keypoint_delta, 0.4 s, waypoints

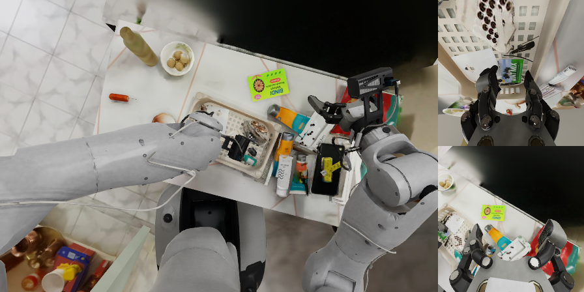R 274 530 104, -26 58 77, 95 1 31, 121. L -42 683 -20, 0 100 0, -38 0 -93, 51. Camera 705, 0 100 -7, 100 0 0

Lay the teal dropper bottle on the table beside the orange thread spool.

L500490500498500494502501502
